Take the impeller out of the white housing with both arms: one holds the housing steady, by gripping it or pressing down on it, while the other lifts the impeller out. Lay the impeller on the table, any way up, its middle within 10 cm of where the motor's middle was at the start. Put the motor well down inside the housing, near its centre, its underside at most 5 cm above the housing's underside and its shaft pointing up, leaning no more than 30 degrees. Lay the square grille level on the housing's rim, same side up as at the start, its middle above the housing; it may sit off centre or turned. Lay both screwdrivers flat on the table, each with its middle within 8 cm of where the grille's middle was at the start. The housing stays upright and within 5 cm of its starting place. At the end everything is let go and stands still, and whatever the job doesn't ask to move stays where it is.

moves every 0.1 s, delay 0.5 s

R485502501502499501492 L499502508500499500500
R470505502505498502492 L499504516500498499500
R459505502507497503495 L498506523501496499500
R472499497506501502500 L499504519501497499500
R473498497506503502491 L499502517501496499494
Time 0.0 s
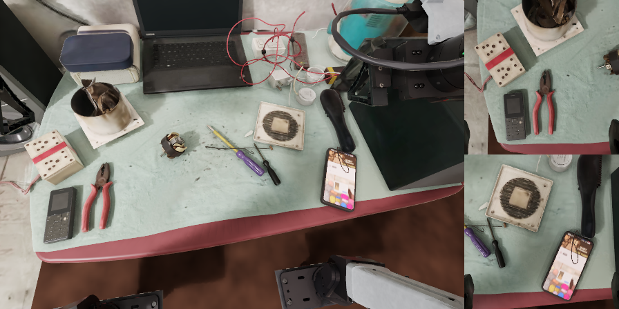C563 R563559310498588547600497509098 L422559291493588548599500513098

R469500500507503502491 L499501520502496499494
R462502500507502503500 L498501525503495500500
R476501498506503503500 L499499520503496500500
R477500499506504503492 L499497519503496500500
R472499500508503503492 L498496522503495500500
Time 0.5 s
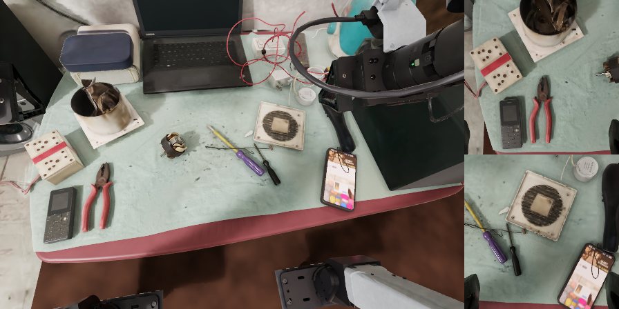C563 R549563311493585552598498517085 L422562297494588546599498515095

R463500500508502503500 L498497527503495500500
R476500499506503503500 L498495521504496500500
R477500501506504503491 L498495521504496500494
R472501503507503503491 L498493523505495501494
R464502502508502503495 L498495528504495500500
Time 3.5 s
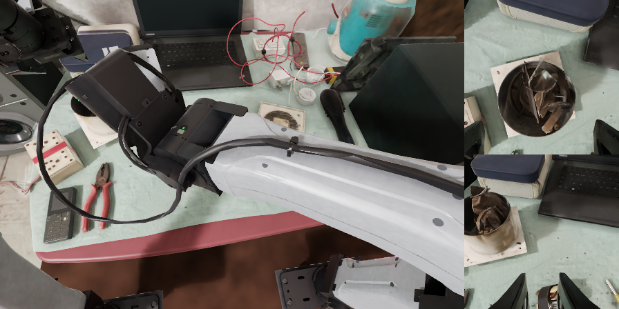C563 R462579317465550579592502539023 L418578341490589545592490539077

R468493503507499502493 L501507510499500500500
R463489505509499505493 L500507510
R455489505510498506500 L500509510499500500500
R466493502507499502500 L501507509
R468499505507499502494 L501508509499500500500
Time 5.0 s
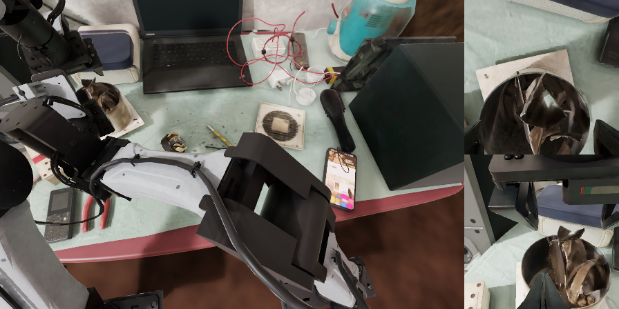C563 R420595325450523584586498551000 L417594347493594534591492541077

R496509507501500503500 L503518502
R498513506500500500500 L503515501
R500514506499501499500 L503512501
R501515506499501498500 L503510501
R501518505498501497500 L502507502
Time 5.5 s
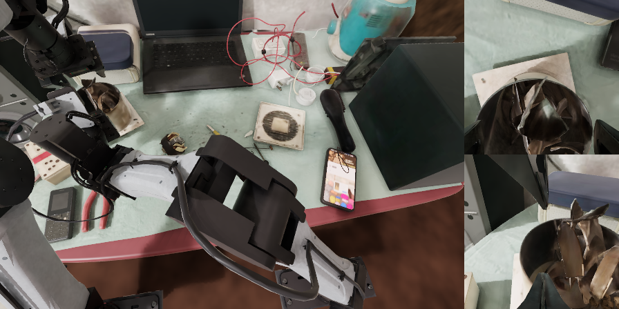C563 R418604328450522584585497552000 L417598348493594534591492541077

R502521505498501496500 L502506501
R502524505498501496500 L503506502
R503526505497501495500 L503506501
R503528505497501495500 L502505501
R503528505497501495500 L502503501
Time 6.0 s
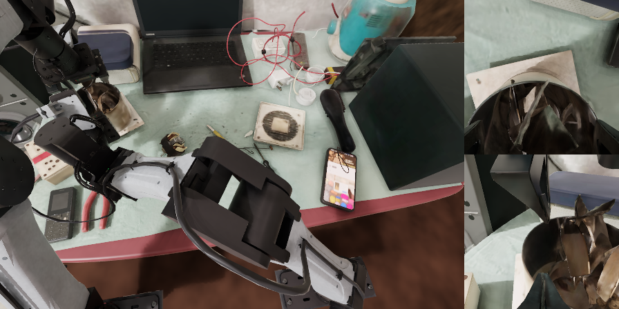C563 R418604328449522583585497552000 L417601348493594533591492541077

R503528505497501495500 L502500502
R503528505497501495500 L502500502
R503528505497501495500 L502500502
R503527505497501495500 L502500502
R503527505497501495500 L502500502
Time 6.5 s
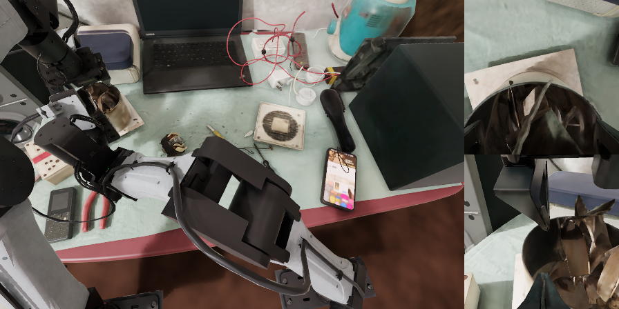C563 R418604328449522583585497552000 L417603348493594532591493541077

R503527504497501495500 L502500502
R503527504497501495500 L502500502
R504526504497500495500 L502500502
R504526504497500495500 L502500502
R504527504497500495500 L502500501
R504527504497501495500 L502500501
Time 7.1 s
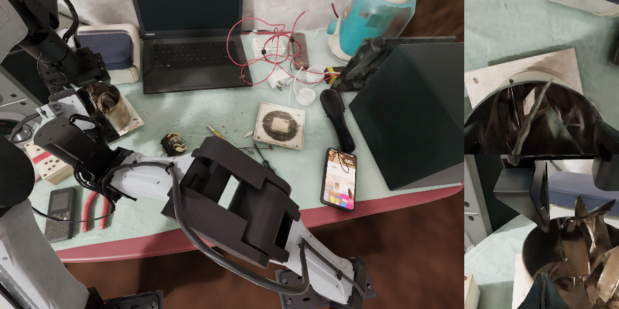C563 R418604328450521584585497552000 L417603348493594532591493541077

R504527504497501495500
R504527504497500495500
R504527504497500495500
R504527504497500495500
R504527504497501495500 L500500500500500501460
R504527504497501495500 L500500500500500501460
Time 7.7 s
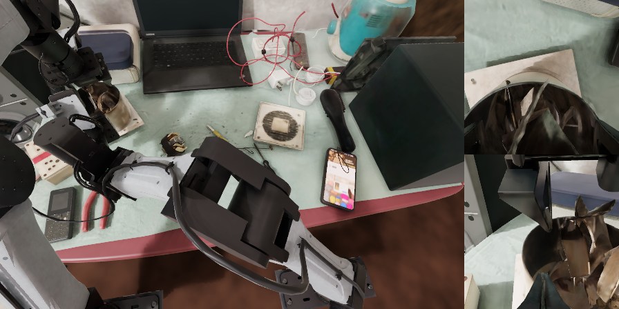C563 R418604328450521584585497552000 L417603348493594533591492541077

R504527504497500495500 L500500500500500501460
R504527504497500495500 L500500500500500500460
R504527504497500495500 L500500500500500500460
R504527504497501495500 L500500500500500500460
R504527504497501495500
R504527504497500495500
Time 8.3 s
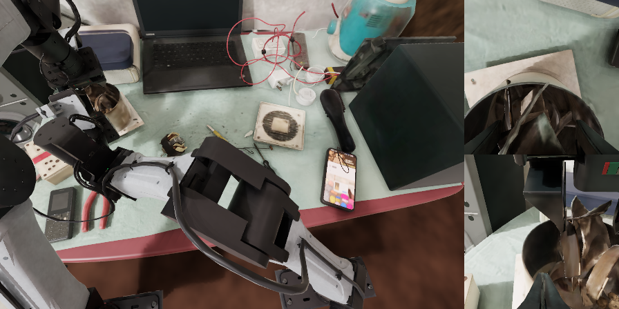C563 R418604328450521584585497552000 L417603348492594533591493541050

R504527504497500495500
R504527504497500495500
R504527504497501495500 L499489499
R504527504497501495500 L498477499
R504527504497500495500 L497465500
R504527504497500495500 L496460503
R504527504497500495500 L495459505507500501490
R504527504497501495500 L493458505511500502490
R504527504497501495500 L494465502510500502490
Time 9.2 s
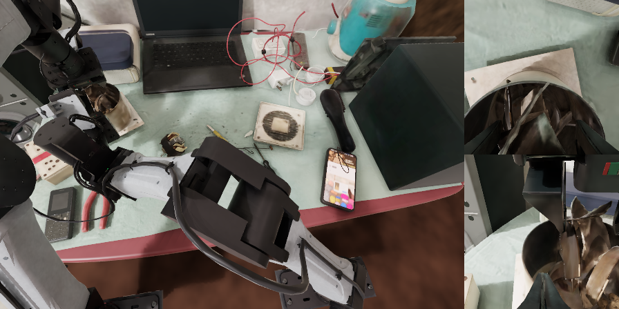C563 R418604328450521584585497552000 L417602347492595531591494541050

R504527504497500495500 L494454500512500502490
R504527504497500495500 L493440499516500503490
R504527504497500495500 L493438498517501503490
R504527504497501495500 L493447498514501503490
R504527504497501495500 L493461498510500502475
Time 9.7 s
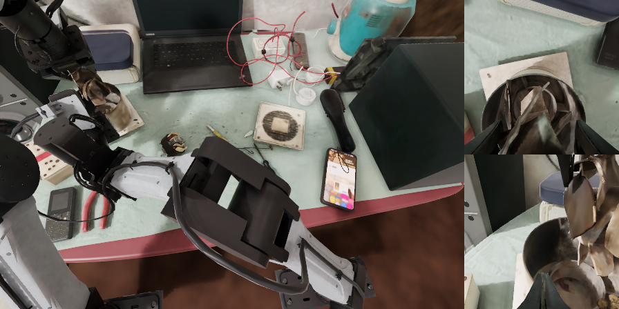C563 R418604328450521584585497552000 L417591347492594534591493541050

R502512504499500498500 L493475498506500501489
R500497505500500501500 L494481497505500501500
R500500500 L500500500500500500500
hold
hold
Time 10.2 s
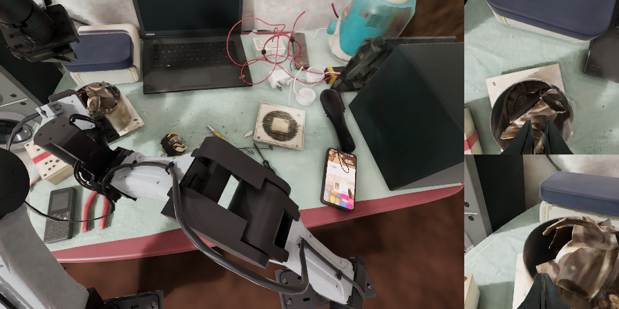C563 R418604328449521584585497552000 L417579348489589544591491540000

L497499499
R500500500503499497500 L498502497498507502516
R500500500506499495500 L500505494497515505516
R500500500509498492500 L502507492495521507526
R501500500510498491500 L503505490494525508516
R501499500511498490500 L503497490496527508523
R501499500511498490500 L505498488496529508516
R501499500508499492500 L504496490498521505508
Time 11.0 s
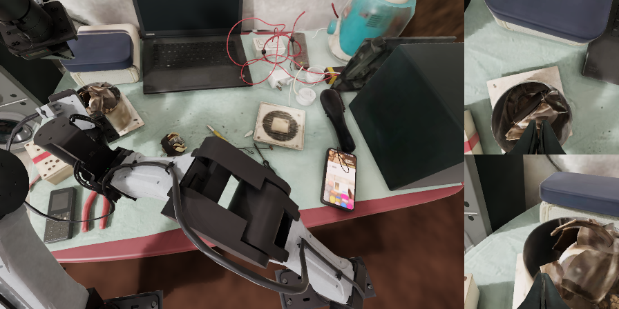C563 R417604328449520584585496553000 L417580348490590543593493537015

R502499500508499492500 L503493491499520504517
R502499500508499493500 L503489491500520504516
R502499500508499493500 L503489491500519504507
R501500500505500495500 L502490490499519504516
R501499500503500497500 L502491489498520505516
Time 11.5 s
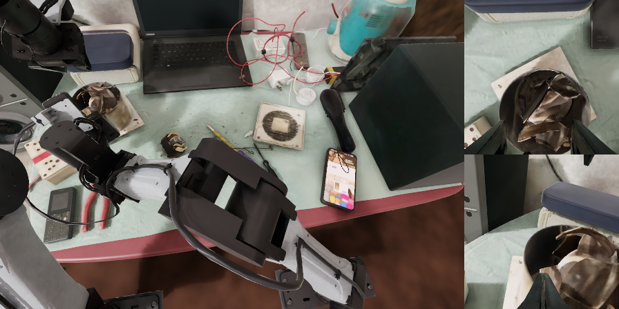C563 R417604329448515584581480554000 L419587345493593536600505507051

L502491489499519504508
L502490492500514503500
L501489493501509501500
L501487495503505500500
L501486495503503499500
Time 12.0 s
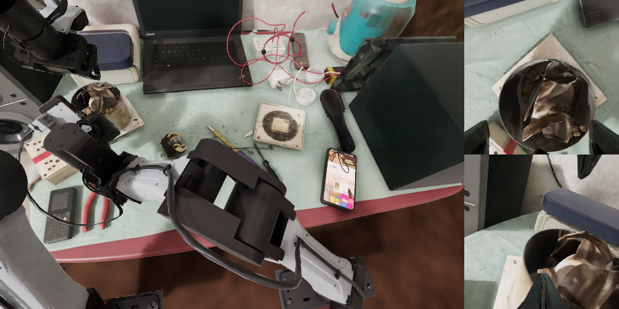C563 R417604329447513584579471554000 L420588343495594533599510487077

L500486495503502499500
L500485497503502499500
L500485497503502499500
L500485497504502499500
L500485497504502499500
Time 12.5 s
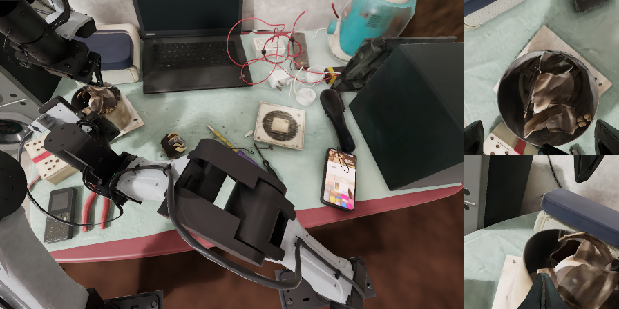C563 R417604329447513584579470554000 L420590342496595531597512477078

L500485497504502499500
L500485497504501499500
L500485497504501499500
L500485497504501499500
L500485497504501499500
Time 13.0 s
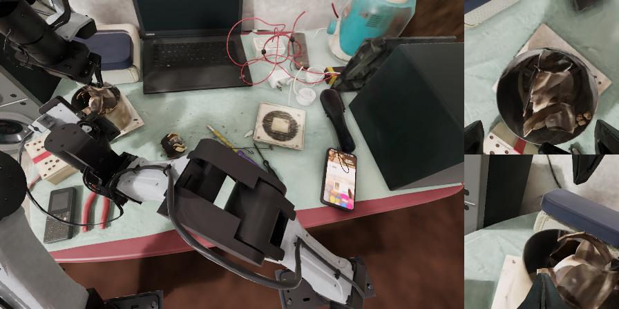C563 R418604329448512584579470553000 L420590341496595531596512476078

L500485498504501499500
L500486498503501499500
L499492499
L498496500
L498496500
L498496500
L498496500
L498496500
L498495500
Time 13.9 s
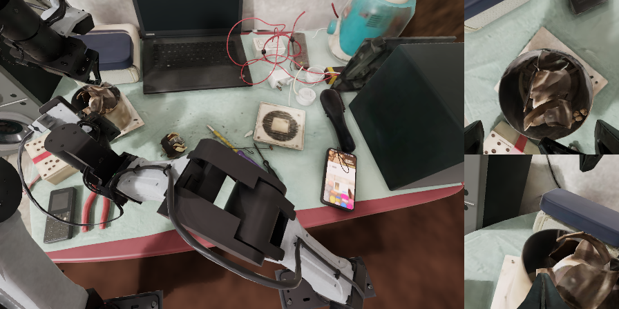C563 R418604329448512584579470553000 L421587341497594533596512476078

L498495501
L499496502
L500497502
L500497502
L500507502499501500495
L500517503497502500495
L500527503495503499493
L500536502493503499495
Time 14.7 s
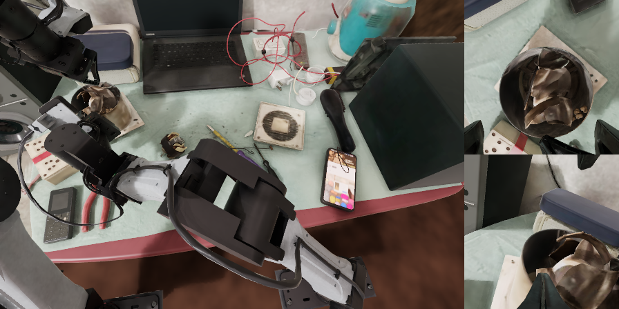C563 R418604329448512584579470553000 L420586341497594533596511476077

L500542500492503499500
L500545500493502499500
R500501503 L500545499493501499500
R500503505 L500542497494500498500
R500503505 L500532497495500499500
R501508505500500499500 L501527496495500499500
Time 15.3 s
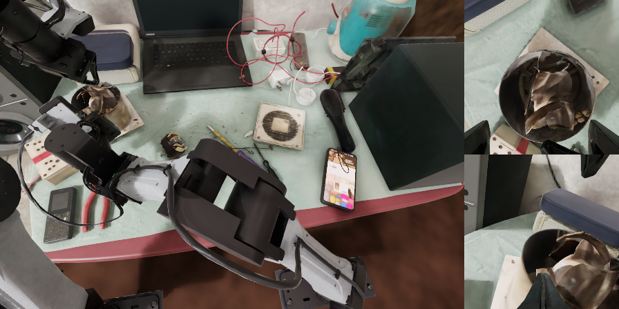C563 R418604329448512584579470553000 L420589342497594533596512473069

R501512505499500498500 L500522498496500499500
R502516505499500497500 L500521498496500499500
R502518504498500496500 L500521498496500499500
R503521504498500495500 L501521497496500499500
R503524504497500495500 L501522497496500499500
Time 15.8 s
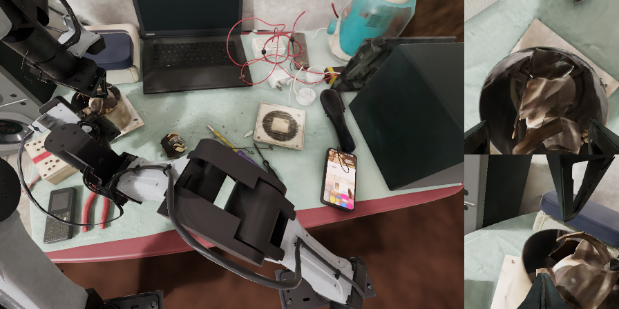C563 R418604329448512584579470553000 L420599342498595530595511472069

R503527504497500494500 L501522497496500499500
R504527504497500494500 L500520497497500499500
R504527504497500494500 L501517497497500499500
R503527504497500494500 L501515497497500499500
R503527504497500494500 L500513497497500499500
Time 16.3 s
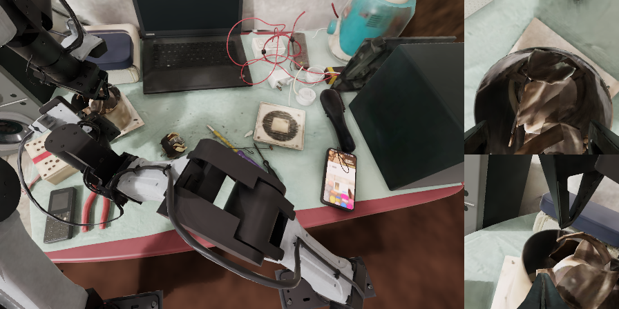C563 R418604329448512584579471553000 L420601342498595530595511472069

R504527505497500494500 L500512497497500499500
R503527504497500494500 L500513497497500500500
R503527504497500494500 L500513497497500500500
R503527504497500494500 L500513497497500500500
R504527504497500494500 L500512497497500500500
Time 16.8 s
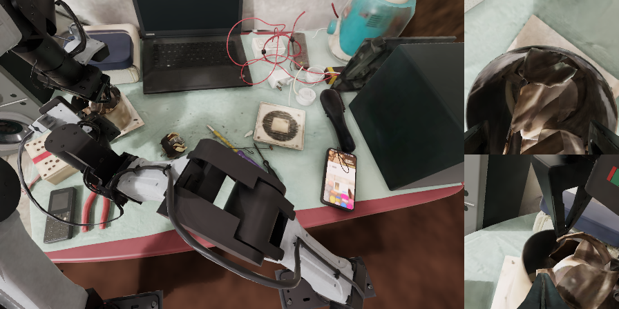C563 R418604329448512584579471553000 L420603342499595530595510472069

R503527504497500494500 L500512497497500500500
R503527504497500494500 L500511498
R503526504497500494500 L500510498
R503526504497500494500 L500510498
R503525504497500494500 L500510498
R503525504497500495500 L500510498
R503525504498500495500 L500510498
R503525504497500495500 L500509499
R503527504497500494500 L500508499
R503526504497500494500 L500507500
R503526504497500494500 L500507499
R503525504497500494500 L500506500
R503525504497500495500 L500506500
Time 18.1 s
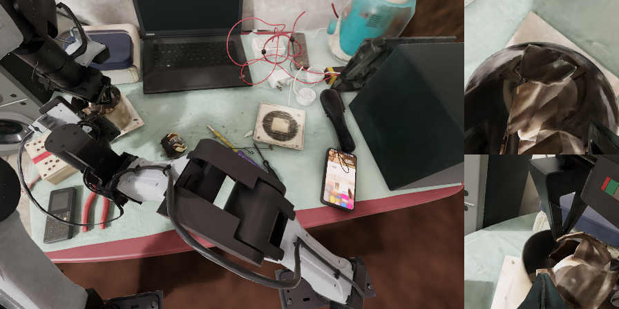C563 R418604329448512584579471553000 L420604341499596529595510472069

R503525504498500495500 L500506500
R503525504497500494500 L500506500
R503526504497500494500 L500506500
R503525504497500494500 L500506500
R503525504497500495500 L500507500
R503525504498500495500 L500509500
R503525504497500495500 L500508500498500500460
R503527504497500494500 L500507499498500500460
R503526504497500494500 L500505500499500500460
R503526504497500494500 L500505500499500500460
R503525504497500494500 L500505499499500500460
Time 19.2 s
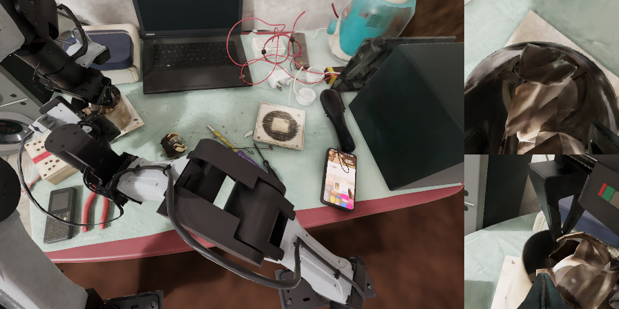C563 R418604329448512584579471553000 L420605341499596529595510472069

R503525504497500495500 L500505499
R503525504498500495500 L500505499
R503525504497500495500 L500505499
R503527504497500494500 L500505499
R503526504497500494500 L499494500
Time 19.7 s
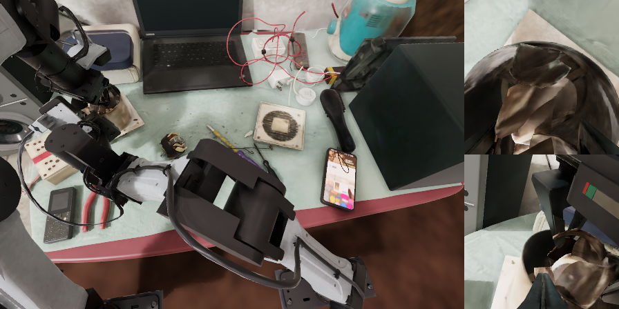C563 R418604329448512584579471553000 L420605341499596528595509471055

R503526504497500494500 L498482500
R503525504497500494500 L497471501
R503525504497500495500 L496462504
R503525504498500495500 L495454508508500501490
R503525504497500495500 L494449510513499503490
R503526504497500494500 L496456506512499502490
R503526504497500494500 L497447503514500503490
R503525504497500494500 L497434503517500503490
R503525504497500494500 L497431503518500503490
R503525504497500495500 L498442501515500503490
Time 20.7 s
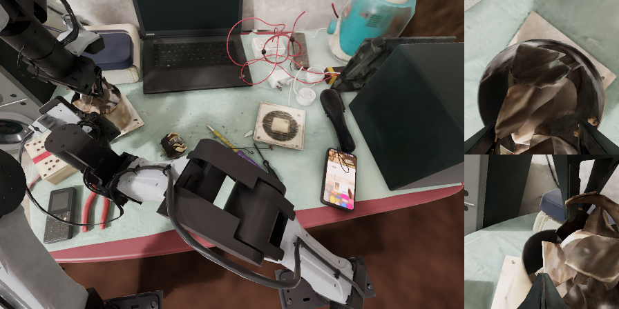C563 R418604329448512584579471553000 L420596341499596528595509471055

R503525504498500495500 L499458499511500502490
R502510505499500498500 L500470499507500501490
R500496505500500500500 L500473499507500501490
R500496504 L500473500507500501490
R505487497500500500514 L499473500507500501490
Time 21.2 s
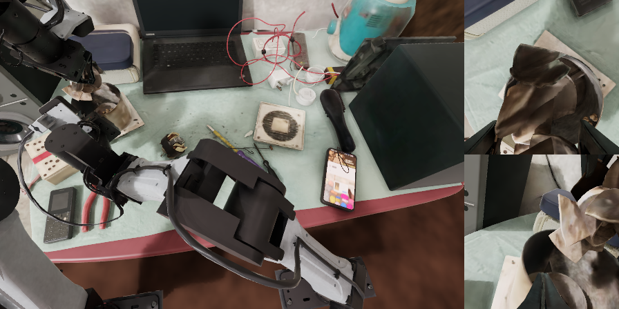C563 R418604329448512584579471553000 L419585342496593538595515473055

R510478489500500500507 L499473500507500501490
R517474483497494496506 L500473500507500501490
R521467480494488493500 L500473500507500501490
R525463480493483492514 L499473500507500501490
R527456484493480496511 L499473500507500501490
R531453491494478497516 L500473500507500501490
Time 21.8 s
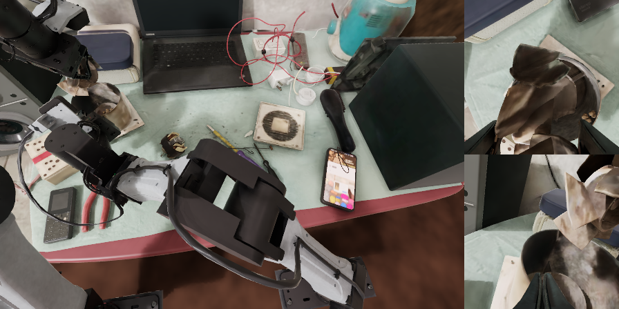C563 R419604328448513584579470553009 L419585342496592538595515473055

R532457494493477497512 L499473500507500501490
R532464493493476496517 L499473500507500501490
R531468492493475496512 L500473500507500501490
R530469490493474496517 L500473500507500501490
R530468490494473496512 L499473500507500501490
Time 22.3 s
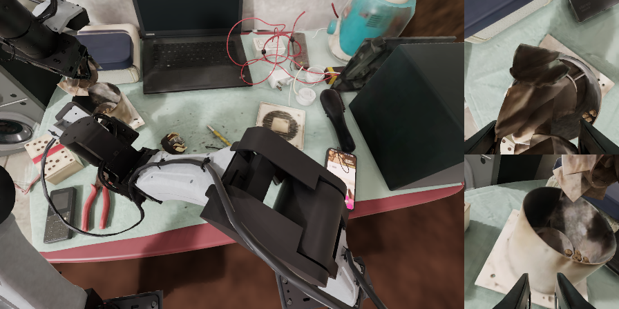C563 R433604322441537572562464570025 L419585342496592538595515473055

R530467490494473497517 L499473500507500501490
R529464492495472498512 L500473500507500501490
R525459495497472499517 L500473500507500501490
R520453498499472501512 L500473500507500501490
R512460500500472502512 L500473500507500501490
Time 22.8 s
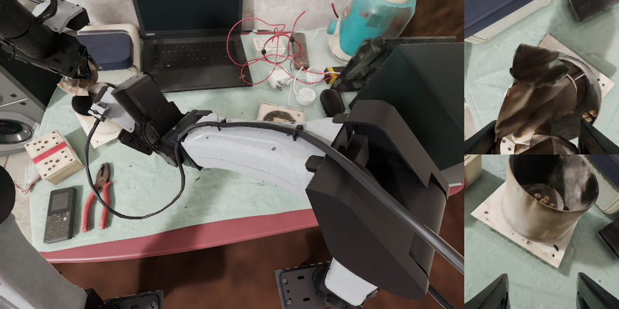C563 R453606323437563545535472589057 L419585342496592538595515473055

R506473501500472502507 L499473500507500501490
R499489502499474501508 L505475487507495497490
R496499501498477499505 L510479477505492494490
R493497502500481501500 L513487471503489491490
R491487505503486505500 L510495481502491492490
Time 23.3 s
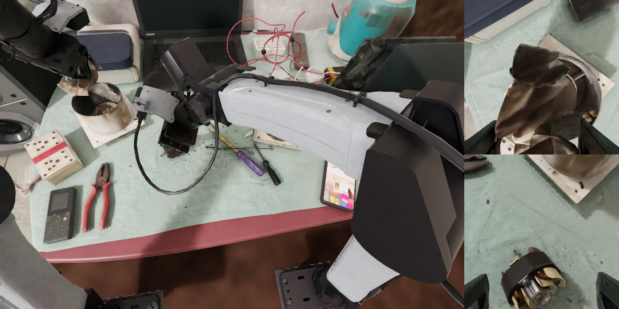C563 R469604321440579514506487599081 L419584342496592539595516473055

R491485506503489505500 L510503484500492492490
R492486506502490504500 L510506485499493492490
R492489506501491504500 L510505484499493493490
R492490506501492504500 L509501487501493494490
R492489505501493504500 L508499489501494494490
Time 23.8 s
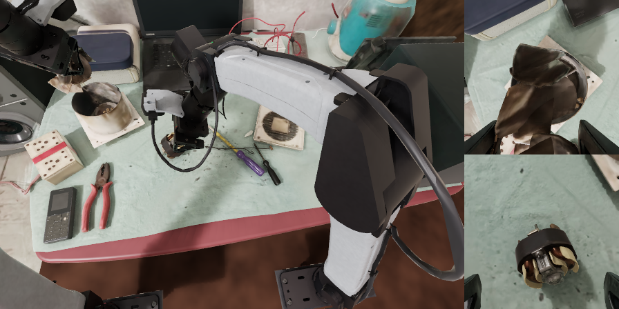C563 R471610320446584494484496599087 L421576336497589545597514480055

R492487506502494505500 L509500489500495494490
R492487506502495505500 L509502490500496494490
R492488505501495504500 L509503489499496495490
R492488505501495504500 L508503491500496495490
R492487505502496505500 L507502494500497496490
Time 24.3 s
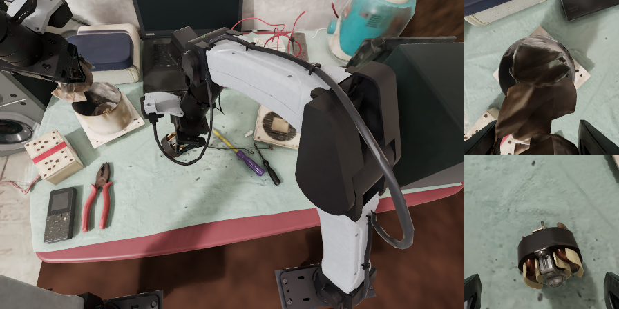C563 R471612320450586487475500597087 L423577331498590544599508487055

R492485505503498506500 L506502496500498497490
R493484505503498506500 L505503497
R493484504502499506500 L505503497
R493484504502499506500 L505503498
R494484503502499506500 L505502498
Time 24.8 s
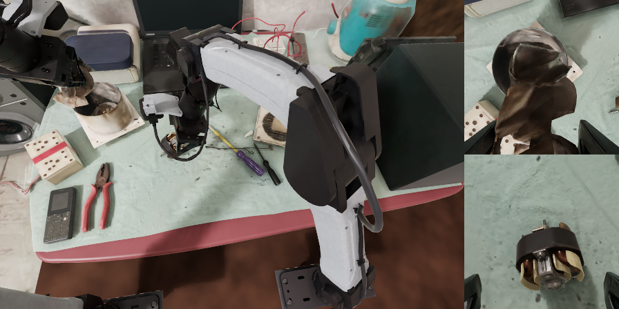C563 R470614320453587483470502595087 L424577328500590544600504492055

R493484503502499506500 L505502498
R494484503502499506500 L505502498
R494484503502499506500 L505502498
R494484503502499506500 L505502498
R494484503502499506500 L504502498
R494484503502499506500 L503501499
R494485504502499505500
R495485504502499504500
R496487503502500503500
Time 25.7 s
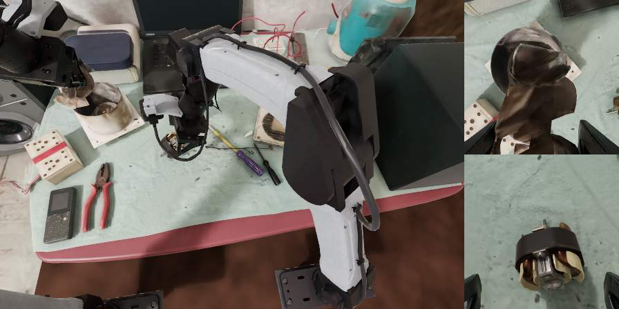C563 R470614320453587483470502595087 L425577327500590544600503493055

R498491502
R499493501
R499493501
R499493501
R499493501
